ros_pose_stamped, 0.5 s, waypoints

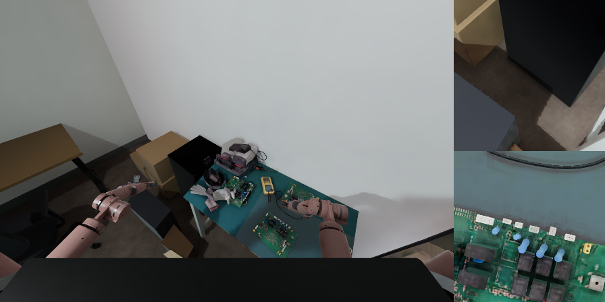R 442 -352 172, 40 -17 -90, -50 -86 -6, 81. L 574 440 236, 73 0 -68, 2 -100 1, 81. Base. Camera 58 -2 962, 73 0 -68, 0 -100 0
right_pose: {position: {x: 0.4421, y: -0.3516, z: 0.1719}, orientation: {x: 0.940, y: -0.258, z: 0.219, w: 0.030}}
right_gripper: {position: 0.0814}
left_pose: {position: {x: 0.5745, y: 0.4401, z: 0.2361}, orientation: {x: 0.917, y: 0.011, z: 0.398, w: 0.002}}
left_gripper: {position: 0.0808}
base: {forward: 0.0000, left: 0.0000, turn_left: 0.000}

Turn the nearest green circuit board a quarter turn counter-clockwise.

right_pose: {position: {x: 0.3844, y: -0.3053, z: 0.1118}, orientation: {x: 0.922, y: -0.369, z: 0.113, w: 0.040}}
left_pose: {position: {x: 0.5748, y: 0.4401, z: 0.2364}, orientation: {x: 0.917, y: 0.011, z: 0.398, w: 0.003}}
base: {forward: -0.0003, left: 0.0001, turn_left: 0.000}
